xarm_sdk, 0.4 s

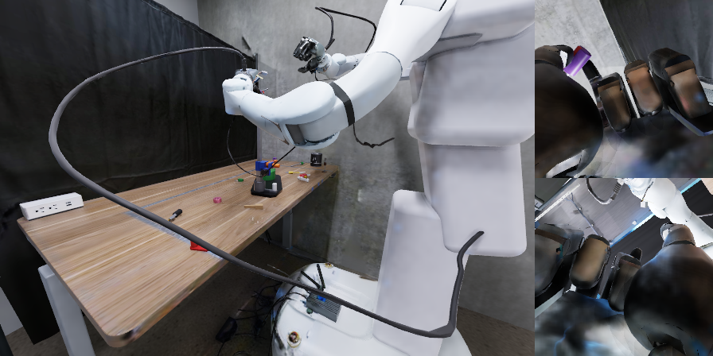R 352 38 523, 33 73 -60, 2 -64 -77, 36, tips -24 -139 245, -23 -186 246, -5 -143 145, 21 -138 143, 37 -147 131. L 551 17 437, 34 -81 -47, 56 -23 79, 13, tips -39 155 227, -40 180 226, -20 155 132, 0 156 130, 15 166 116. Camera 20 779 294, 52 -82 -26, -84 -54 0
right.set_servo_cartesian([351.9, 38.2, 522.6, -127.6, -12.8, -14.4])
right.set_gripper_position(318)
right.move_thumb(-24.2, -138.7, 244.9)
right.move_index(-23.0, -185.8, 245.6)
right.move_middle(-5.1, -142.5, 144.7)
right.move_ring(20.6, -137.5, 143.3)
right.move_little(36.7, -147.4, 131.1)
left.set_servo_cartesian([551.0, 17.3, 436.9, 120.8, 22.5, 35.3])
left.set_gripper_position(113)
left.move_thumb(-39.1, 155.4, 226.9)
left.move_index(-39.9, 179.5, 226.1)
left.move_middle(-19.8, 154.7, 132.4)
left.move_ring(0.2, 155.7, 130.3)
left.move_little(14.7, 165.9, 115.8)

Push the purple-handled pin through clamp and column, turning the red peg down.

right.set_servo_cartesian([399.1, 27.9, 503.3, -132.0, -24.1, -18.0])
right.set_gripper_position(306)
right.move_thumb(-24.5, -138.1, 245.1)
right.move_index(-22.8, -185.1, 245.5)
right.move_middle(-5.0, -142.4, 144.9)
right.move_ring(20.5, -137.6, 143.2)
left.set_servo_cartesian([551.0, 17.4, 437.0, 120.8, 22.5, 35.4])
left.set_gripper_position(0)
left.move_thumb(-39.1, 155.3, 226.9)
